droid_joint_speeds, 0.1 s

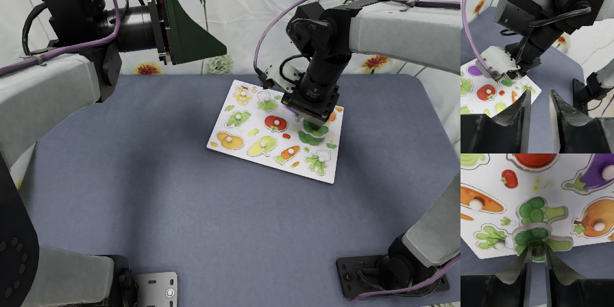R joints 21 106 78 -58 1 -38, 315 -158 65, 7 1 -100, 85 -52 5, 13. L joints -3 87 55 30 77 -31, 328 60 270, 17 -99 -1, -83 -15 54, 19. Camera -25 77 565, 48 -7 -88, -8 -100 4

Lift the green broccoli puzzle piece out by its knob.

[0.05, -0.16, 0.02, 0.05, 0.08, 0.72, 1.00, 0.00, 0.00, 0.00, 0.00, 0.00, 0.00, 0.78]
